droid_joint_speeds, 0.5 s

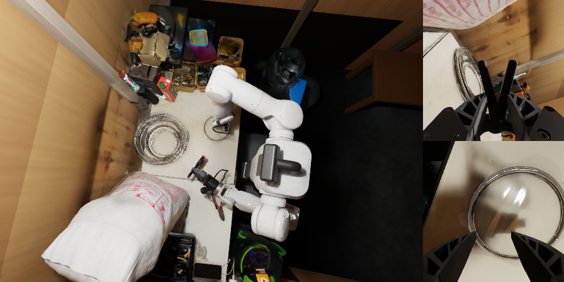R joints 22 -78 -94 -121 45 8 -3, 240 -265 50, -2 -4 -100, 84 55 -3, 51. L joints 124 -90 -84 -99 -60 8 -31, 356 63 127, 90 -43 0, -15 -32 94, 30. Camera 247 69 1360, 3 -15 -99, -99 -17 0

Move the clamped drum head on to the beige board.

[-0.13, -0.14, -0.31, -0.07, -0.51, 0.00, -0.41, 0.42, 0.00, 0.00, 0.00, 0.00, 0.00, 0.00, 0.00, 1.00]
